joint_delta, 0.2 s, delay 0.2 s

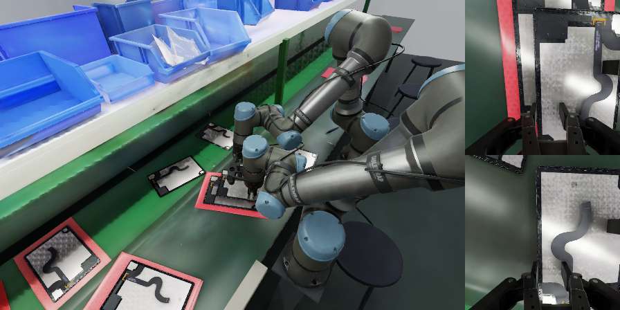R joints -32 -113 -110 -42 95 -148, 391 124 36, -6 12 -99, -44 89 13, 39. L joints -77 -71 -153 -47 83 -13, 279 200 38, 6 -12 -99, 43 -89 13, 39. Camera 18 680 790, 43 -58 -69, -80 -60 0

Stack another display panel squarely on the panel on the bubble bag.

R503491515496503494499 L515503499504497506499
